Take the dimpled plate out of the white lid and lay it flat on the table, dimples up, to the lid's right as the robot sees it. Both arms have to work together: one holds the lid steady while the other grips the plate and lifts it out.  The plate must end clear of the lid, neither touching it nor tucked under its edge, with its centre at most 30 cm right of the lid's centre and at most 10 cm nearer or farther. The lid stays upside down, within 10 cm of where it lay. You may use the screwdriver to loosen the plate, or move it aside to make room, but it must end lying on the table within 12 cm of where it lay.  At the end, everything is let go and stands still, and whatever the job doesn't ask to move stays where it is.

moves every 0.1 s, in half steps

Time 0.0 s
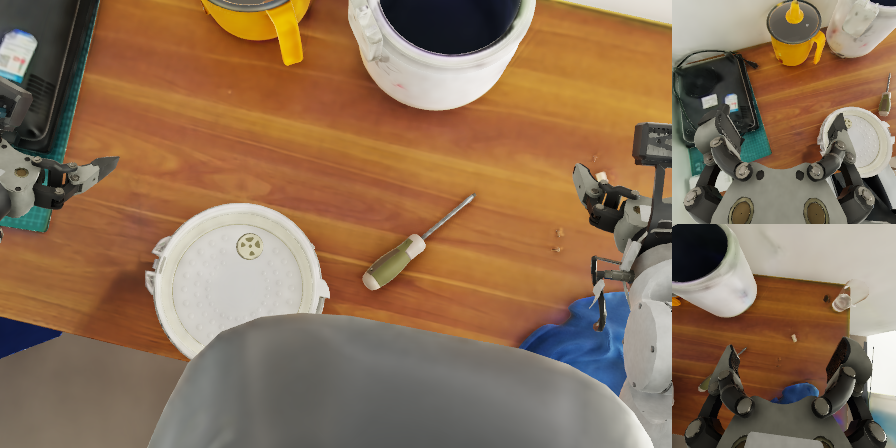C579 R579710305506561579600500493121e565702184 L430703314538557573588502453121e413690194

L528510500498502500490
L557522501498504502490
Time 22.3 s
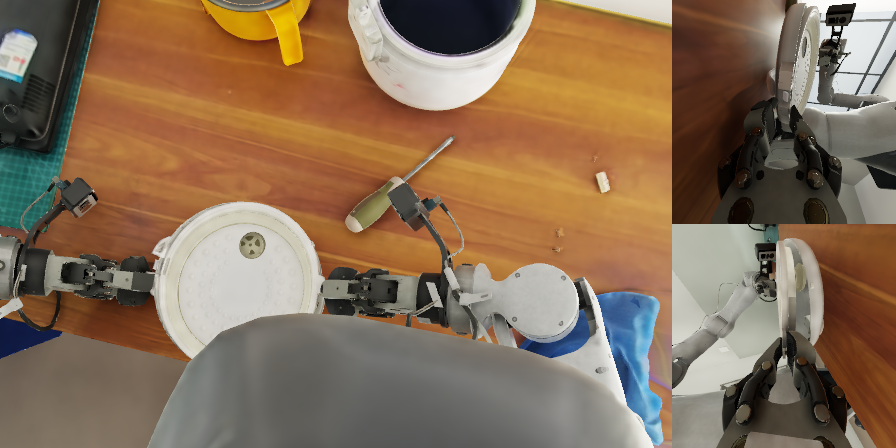C579 R495736274405531510531595496005e571701193 L443749277598520494520402499015e385676232

hold
hold
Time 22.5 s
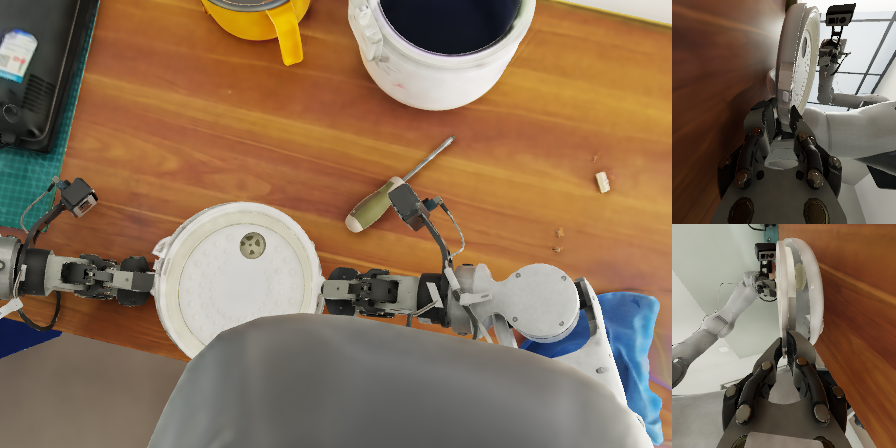C579 R495736274405531510531595496005e571701193 L443749277598520494520402499015e385676232

hold
R494466501
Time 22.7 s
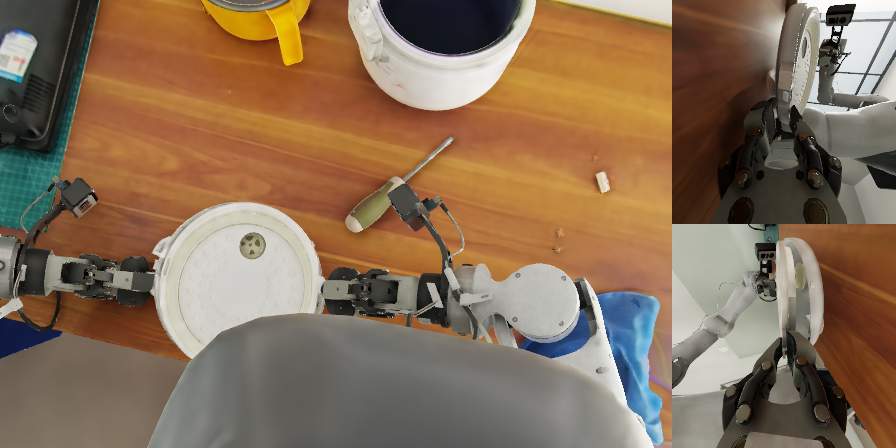C579 R495735274406531509531595496005e571701192 L443749277598520494520402499015e385676232

R488432502
R512422498
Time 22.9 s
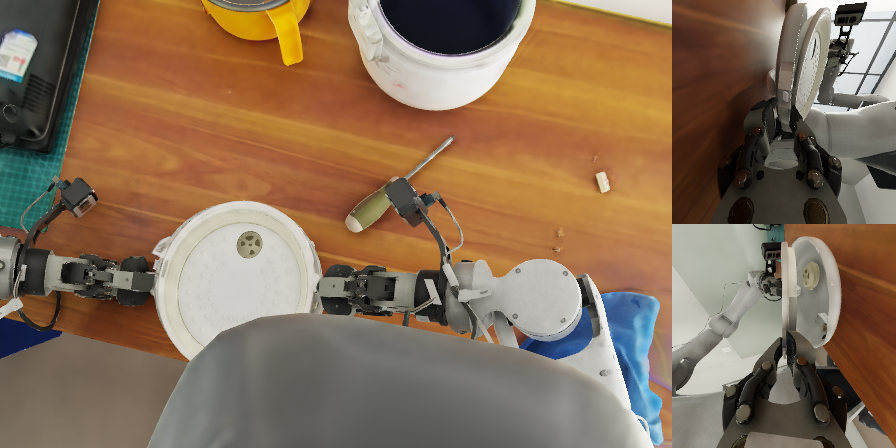C579 R495728274405531509531595495005e572701192 L443749277598520494520402499015e385676232

R540430496
R564464494e560480493
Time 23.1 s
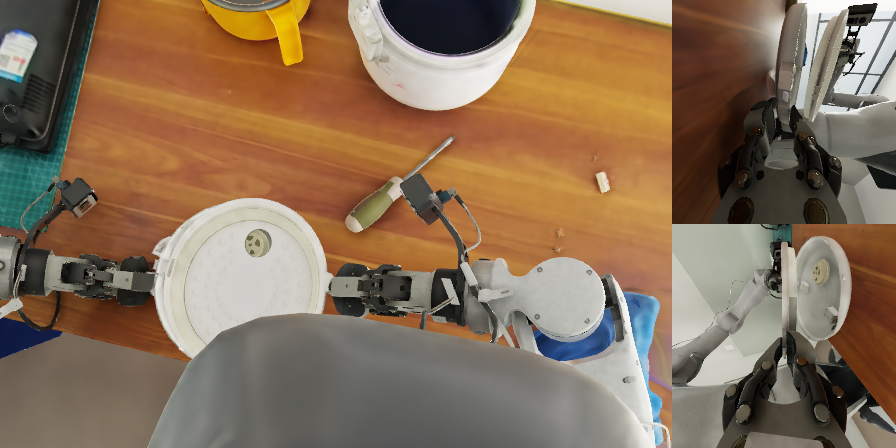C579 R499722273405530509530595496005e576700191 L443749277598520494520402499015e385676232

R571488491500498502497e566476498
R571506491500494498497
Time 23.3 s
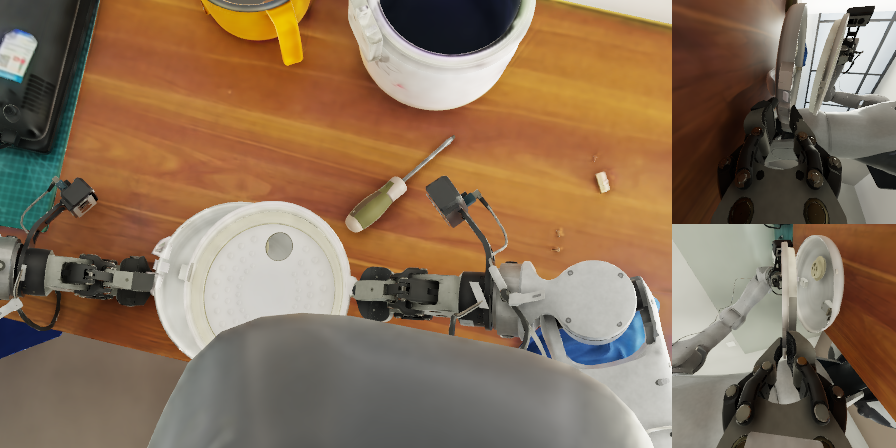C579 R506721272405530508530595496005e582698190 L443749277598520494520402499015e385676232

R570504495
R572498497502496500497
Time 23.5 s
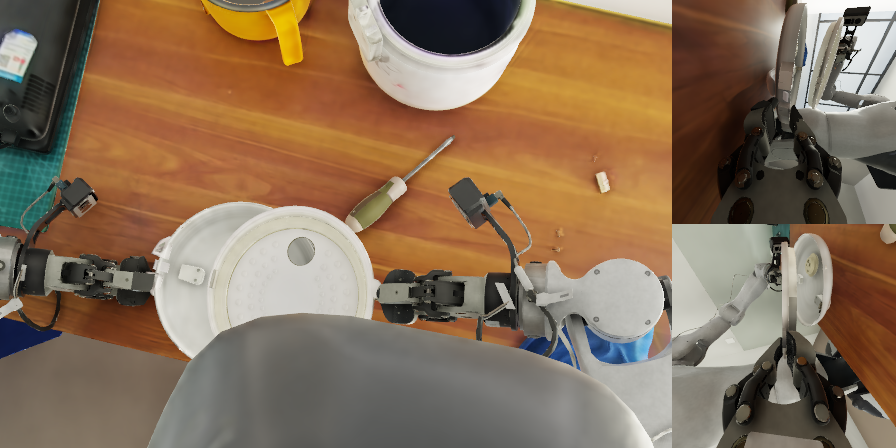C579 R513721271405530506530595497005e586696190 L443749277598520494520402499015e385676232

R570500495500496500497e560468507
R570502497500494498497e567462512
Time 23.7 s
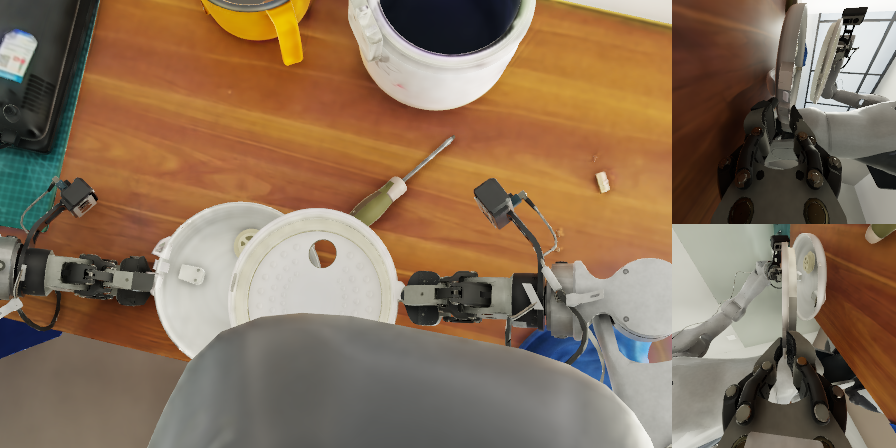C579 R519721270404529504529596497005e591693191 L443749277598520494520402499015e385676232

R576508494499492496497
R570504497500494498497
